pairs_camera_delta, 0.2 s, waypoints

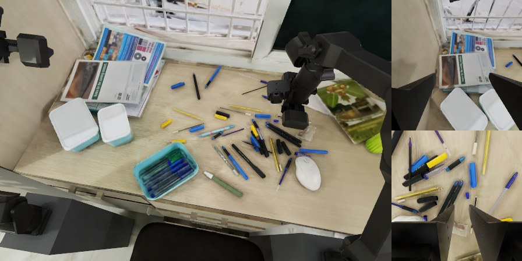R 278 -54 627, -2 50 87, 20 -85 49, 22. L -393 -192 476, 8 -32 94, 99 13 -4, 86. Camera 600, 0 -48 -88

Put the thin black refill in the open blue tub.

R: position x=+45 y=-10 z=+20 rotation rx=-0.5 ry=+1.5 rz=+1.4 grip=+1 | L: position x=+0 y=+0 z=+0 rotation rx=+0.0 ry=+0.0 rz=+0.0
